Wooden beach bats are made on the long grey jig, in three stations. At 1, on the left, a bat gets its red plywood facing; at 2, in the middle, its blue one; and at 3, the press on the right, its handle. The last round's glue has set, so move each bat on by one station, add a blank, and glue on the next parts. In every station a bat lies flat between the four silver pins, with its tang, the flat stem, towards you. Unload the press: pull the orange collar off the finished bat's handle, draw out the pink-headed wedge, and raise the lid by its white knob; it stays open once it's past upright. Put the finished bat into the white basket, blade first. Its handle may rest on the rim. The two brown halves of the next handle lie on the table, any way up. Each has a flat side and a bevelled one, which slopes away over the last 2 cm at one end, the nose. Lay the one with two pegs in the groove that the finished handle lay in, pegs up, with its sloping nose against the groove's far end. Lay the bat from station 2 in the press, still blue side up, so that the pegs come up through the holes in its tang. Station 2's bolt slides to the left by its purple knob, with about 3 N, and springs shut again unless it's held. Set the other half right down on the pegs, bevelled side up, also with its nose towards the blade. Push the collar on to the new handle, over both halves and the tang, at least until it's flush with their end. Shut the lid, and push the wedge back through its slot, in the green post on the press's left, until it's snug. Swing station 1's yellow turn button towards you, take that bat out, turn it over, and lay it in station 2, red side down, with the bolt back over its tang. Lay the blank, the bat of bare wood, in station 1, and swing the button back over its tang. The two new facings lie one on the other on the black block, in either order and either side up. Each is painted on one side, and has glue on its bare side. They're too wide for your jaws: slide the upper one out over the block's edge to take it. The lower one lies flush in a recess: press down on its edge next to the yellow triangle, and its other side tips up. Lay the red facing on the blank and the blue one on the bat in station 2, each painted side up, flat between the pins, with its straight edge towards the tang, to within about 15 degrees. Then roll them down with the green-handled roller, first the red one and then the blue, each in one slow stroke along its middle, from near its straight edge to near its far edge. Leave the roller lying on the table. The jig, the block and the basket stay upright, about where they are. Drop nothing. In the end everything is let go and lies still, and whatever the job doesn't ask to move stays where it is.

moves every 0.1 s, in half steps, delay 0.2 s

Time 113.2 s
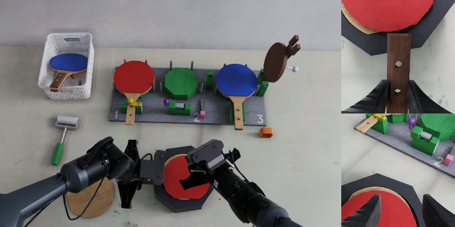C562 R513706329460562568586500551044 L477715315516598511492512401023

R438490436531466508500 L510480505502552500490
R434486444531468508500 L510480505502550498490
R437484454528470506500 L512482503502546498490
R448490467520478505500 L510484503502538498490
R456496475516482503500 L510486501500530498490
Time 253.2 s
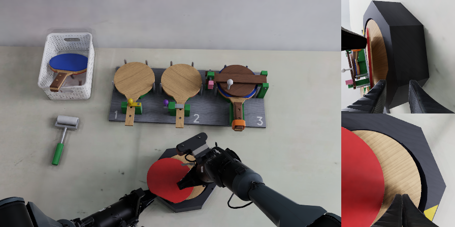C562 R518722322488596526588499548000 L486723306572548550460588474027

R498480528510500505500 L487510489498508500500
R498488526510500505500 L491508489
R498492526510500505500 L493506492
R498496528510498505500 L493506492
R496496530510498505500 L493506492
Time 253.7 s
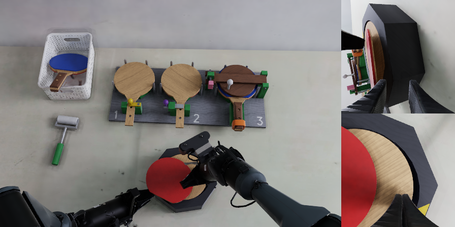C562 R520722323488596526587498549000 L484723306576547546459588478027

R494492528510498505500 L494506494
R492490527511500507500 L496504496
R490488527509502507500
R490486527509502507500
R490486527508502505500
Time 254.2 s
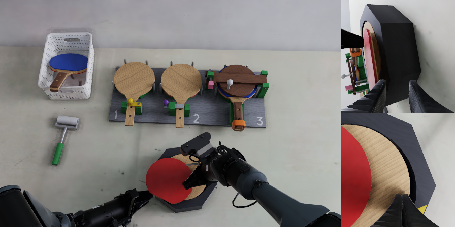C562 R521723323488596526586497551000 L484724305576548545458588477027

R490486527510502505500
R490486525508502505500
R493488520506502504500
R497492512
R498496504
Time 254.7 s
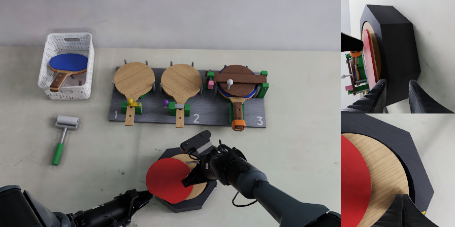C562 R520722325486595529587497550000 L483724305576548545458588477027

hold
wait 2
R491490487492496497500 L501492508500512500500
R484484473485492491500 L499484516500524500500
R486486473485492491500 L501486514500522500500
R490494469485492491500 L503484518502528500500
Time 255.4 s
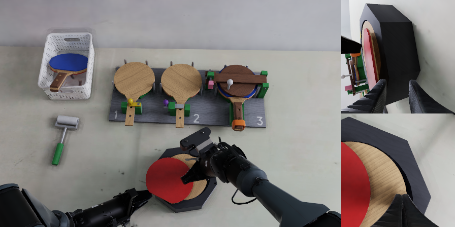C562 R520721327486594530587497550000 L483724306576548544458588477027

R494498470485494493500 L500486524504528500500
R496500476487494493500 L498488524504524500500
R497506482492496495500 L499496518504520500500
R497510486494496496500 L499502518502516502500
R499512488494498496500 L497508520502514502500
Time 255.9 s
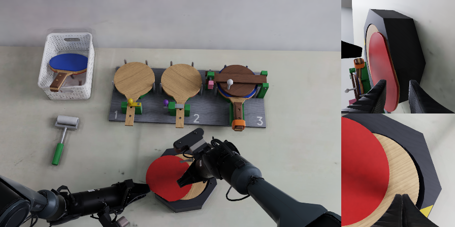C562 R517719323489597521584498554000 L482722309583547529456588484027

R499512488496498496500 L497508520502514502500
R499512488 L497510518502516502500
R499512490 L499508518502514502500
R501512490 L501506514502510500500
R501510492 L501502510
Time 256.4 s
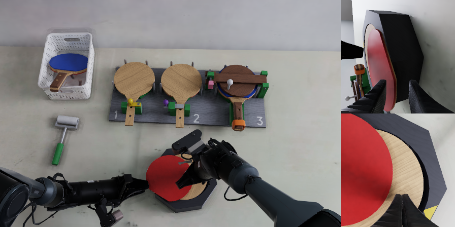C562 R517720322490598520584498554000 L481723312586547520454588489027

R503508492 L503500508
R503508490 L503496508
R503508490 L505496508
R503508490 L505496508
R501506492 L503498508
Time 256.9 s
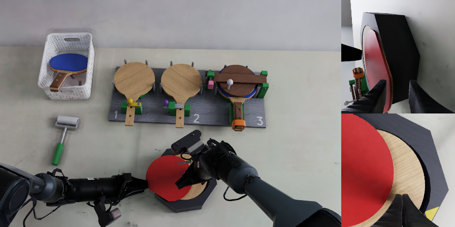C562 R517721322490598519584498554000 L481724312587547517454588490027

R502502496 L502498504
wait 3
R500494506
R499488510
R497484512
R497484512
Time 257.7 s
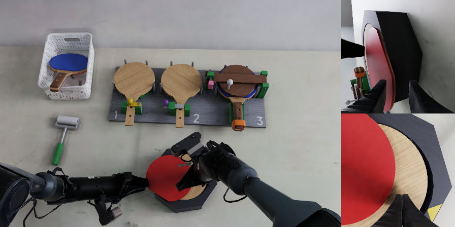C562 R517721321491598518584498555000 L481724313587547518454588491027

R499494510
R501506508
R501512508
R501506508
R501502508
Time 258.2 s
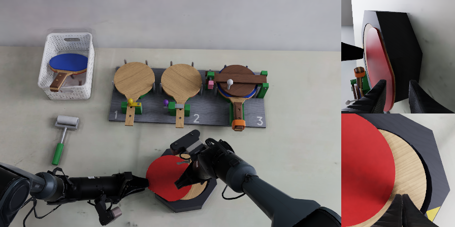C562 R516721322491598518584498555000 L481724313587547518454588491027

R501498508
R500498506
R500498506
R500498506
R500498506
R500498504
R498498504
R498498502
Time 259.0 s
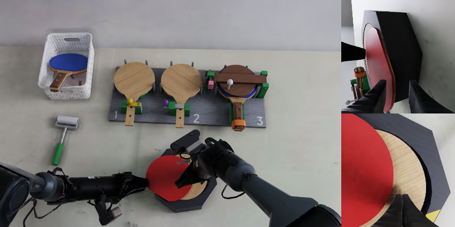C562 R516722322491598518584498554000 L481724313587547518454588491027

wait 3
R498502502498502502500 L504502502
R496508504 L508502503500498502500
R492508503 L511502507
R488506499 L513504507
R486504497 L513504507496496502500
R484502495498500502500 L512504505494496502500
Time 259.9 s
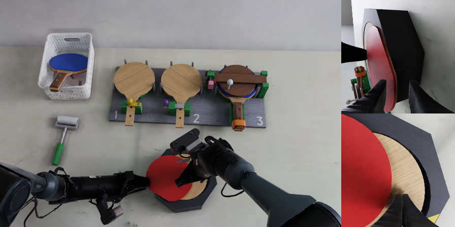C562 R516722323491598518584498555000 L482724314587547518454588491027

R482500493 L508506501496496502500
R479500491 L504506500
R477500489498502504500 L500504500
R481502489 L500504498
R487502491 L500504498
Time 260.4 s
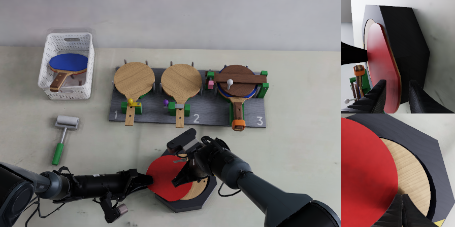C562 R514723324490598518583498556000 L484724315586547520454588490027

R489502493 L500504498
R491502493 L500504498
R493504492
R493504492
R495504492
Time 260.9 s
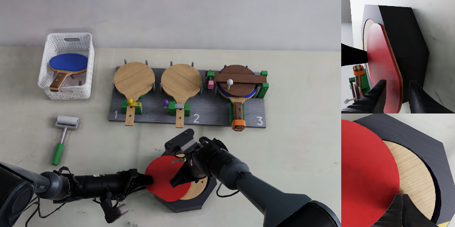C562 R512722323490598518583498556000 L484724315586548520454588490027

R495504492
R498504494
R498504494
R500502496
R500502496
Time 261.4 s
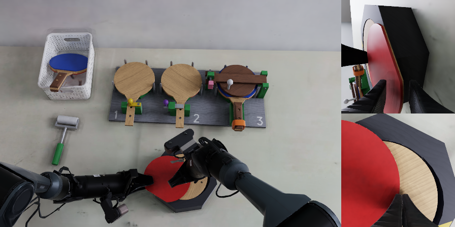C562 R512722323489598518584499555000 L484724315586548520453588490027

R502504496
R502502498
R502502498
R502502498
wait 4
R518490503 L498498500500500500473
R533478508500500498500 L500494500500500498473
R545466509 L500484500500500498486
R551456513502500496500 L498478500498500500488
R537460512 L498464500498500502489
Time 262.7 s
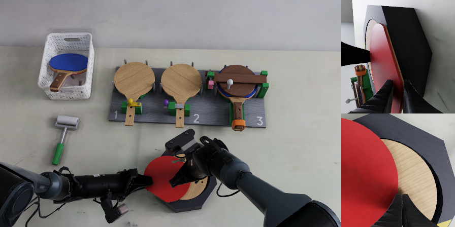C562 R512722323489598517584500554000 L484723315586547520455588490012

R519470513506500500500 L496460498498500504490
R507476514508498501500 L494466498498502506492
R505478516508498501500 L492476499499500508494
R505478516508498501500 L490486497499500508495
R505478516508500501500 L488490497499500508500
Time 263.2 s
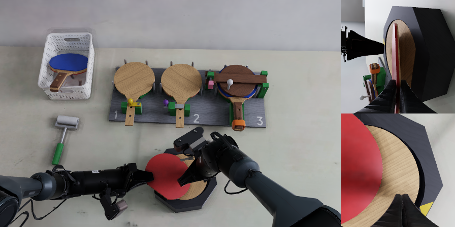C562 R518720322491599514584500554000 L486713316588543520459590490005

R503482514506500502500 L488492499501498508500
R501486510 L490490499500500506497
R502494506 L492486499
L494484500
L496484500
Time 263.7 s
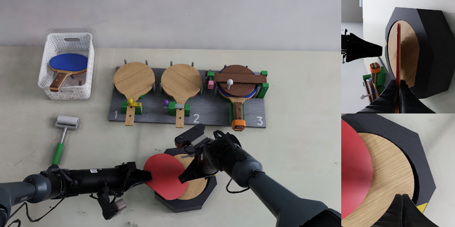C562 R518717324490598517584499554000 L485711315587546520456589489004

L496488504
L498488504
L498488504
L498490506
L498490504
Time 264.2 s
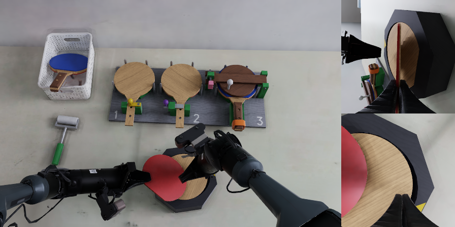C562 R519717324490598517584499554000 L484710314586547519454588488004

L500490504
L500492504
L500494504
hold
hold
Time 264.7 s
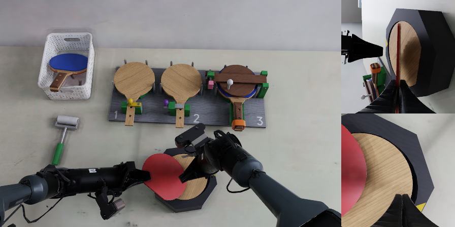C562 R519717324490598517584499554000 L484709315586547519454588489004

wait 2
R502502498500512504500
R502504496503526510500
R504506494503536514500
R504506496503542516500
R504506496503544518500
R502506496505544518500
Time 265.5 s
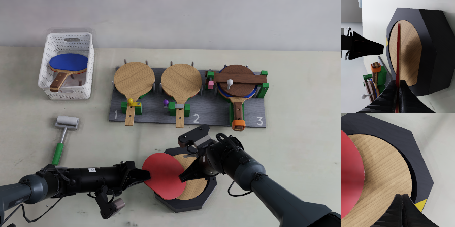C562 R519717323489598519590501545000 L484709315586547519454588489004

R502506496505544518500 L498486526502492498497
R502506498503542518500 L493472553506486494497
R500504498503530514500 L493474553506486494497
R500504498503526512500 L490480563504484494497
R502504498503526512500 L489484573501484492497
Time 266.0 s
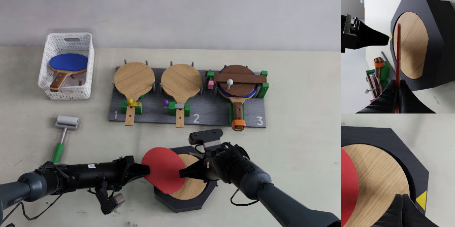C562 R521718322486596525598509519000 L484706319586545523456589490004

R502504498503528512500 L486488587501482490497
R502504500503522510500 L490496563499486492497
R500502500502512506500 L490496561499488492497
R500502500502506504500 L491492569501488490497
L487490583501486488497
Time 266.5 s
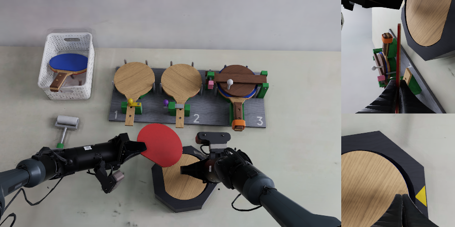C562 R521718322485595528599515503000 L481703333585540533461591489004

L490494563501488490497
L488496563499488490497
L487496569501486490497
L481496583501484488497
L486498561501488490497
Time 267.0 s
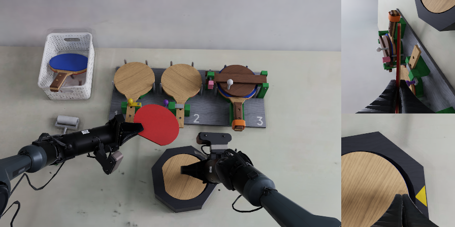C562 R521719322484594529599516502000 L479701347584535541467593488004

L482502561499488492497
L476506568499488492497
L471508580501484490497
L478508560499488492497
L476510558499488492497
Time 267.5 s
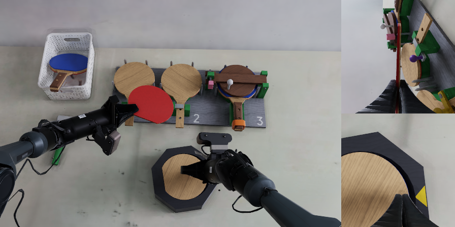C562 R521719322484594530599516502000 L475700362581531549472595488004

L472510564501488492497
L465512578501484490497
L472510560499488492497
L474512556499488492497
L475514552499488492497
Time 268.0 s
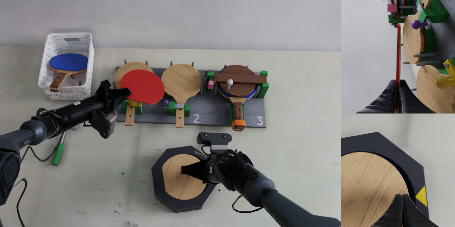C562 R521719322484594530599516502000 L468702376578527557476596487004

L474516554499488492497
L475514548499488492497
L482510535500492494497
L488514527500494494497
L489518521500494494497
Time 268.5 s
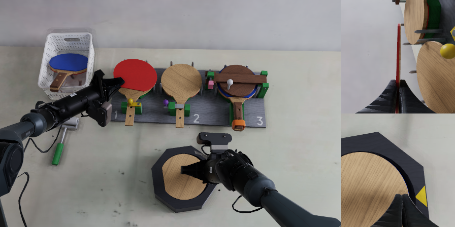C562 R521719322484594530599516502000 L463704386574524563480597486004

L491520519500496496497
L493518515500496496497
L493514515
L495514512502496496497
L495514514
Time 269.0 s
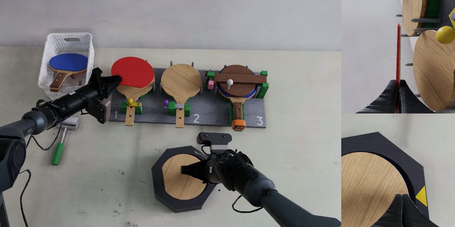C562 R521719322484594530599516502000 L461707389573524565482597485004

L497510510
L496506506
L498502504
hold
hold
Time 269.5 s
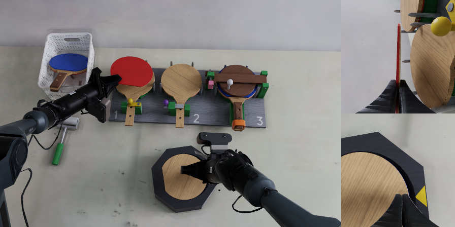C562 R521719322484594530599516502000 L461709391572523566483597484004

hold
hold
hold
hold
hold
hold
